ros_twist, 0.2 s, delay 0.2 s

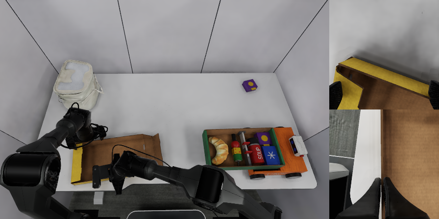R 158 217 41, -2 39 -92, 99 14 4, 3. L 302 336 52, -4 18 -98, 44 -88 -18, 99. Camera 10 19 856, 49 -1 -87, -1 -100 0

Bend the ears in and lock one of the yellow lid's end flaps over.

right_twist: {linear: {x: 0.000, y: -0.002, z: 0.001}, angular: {x: -0.02, y: 0.00, z: 0.00}}
right_gripper: {position: 0.000}
left_twist: {linear: {x: -0.010, y: 0.003, z: -0.025}, angular: {x: -0.40, y: -0.01, z: 0.10}}
left_gripper: {position: 0.099}
